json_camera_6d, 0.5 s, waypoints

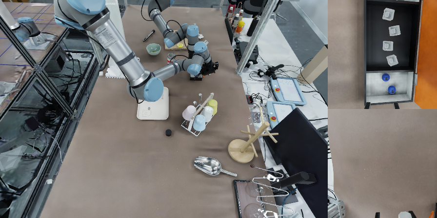R 360 -277 1275, 46 32 83, -88 22 41, 44. L 240 -320 1339, 16 69 71, 98 -5 -17, 35. Camera 1000, 0 -58 -81
{"right": {"position": [0.360, -0.277, 1.275], "rotation": [0.052, 0.920, -0.388, -0.885, 0.223, 0.410], "gripper": 0.044}, "left": {"position": [0.240, -0.320, 1.339], "rotation": [0.084, -0.725, 0.684, 0.984, -0.050, -0.174], "gripper": 0.035}}

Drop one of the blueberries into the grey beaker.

{"right": {"position": [0.360, -0.277, 1.275], "rotation": [0.052, 0.920, -0.388, -0.885, 0.223, 0.409], "gripper": 0.044}, "left": {"position": [0.262, -0.311, 1.348], "rotation": [0.085, -0.723, 0.685, 0.983, -0.050, -0.175], "gripper": 0.036}}
